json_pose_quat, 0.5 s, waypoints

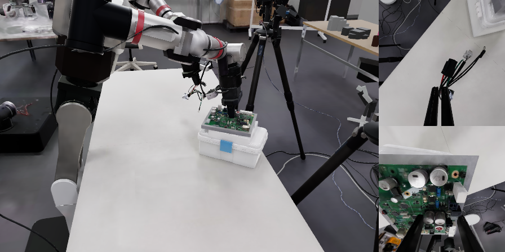R 475 -17 173, 16 -6 -99, 47 88 2, 61. L 370 256 192, 31 -10 -95, -70 -69 -15, 3. Camera 124 -1061 749, 14 85 -51, 99 -16 0
{"right": {"position": [0.475, -0.017, 0.173], "rotation": [0.085, 0.241, 0.967, -0.011], "gripper": 0.061}, "left": {"position": [0.370, 0.256, 0.192], "rotation": [0.014, -0.906, 0.390, -0.164], "gripper": 0.003}}

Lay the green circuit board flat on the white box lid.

{"right": {"position": [0.474, -0.017, 0.170], "rotation": [0.082, 0.240, 0.967, -0.010], "gripper": 0.074}, "left": {"position": [0.398, 0.247, 0.189], "rotation": [0.015, -0.857, 0.455, -0.242], "gripper": 0.000}}
